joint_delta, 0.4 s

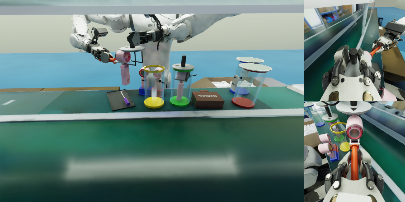R joints -21 26 1 -132 -32 -35 -16, 289 -238 271, 48 82 -30, 86 -50 2, 20. L joints -23 -52 28 -124 -4 14 19, 368 -106 374, 36 -93 -9, -93 -36 0, 24. Camera 1059 6 441, -87 -2 -50, -2 100 -1

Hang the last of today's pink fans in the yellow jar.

R501429522478549571571480 L500500500500500500500476
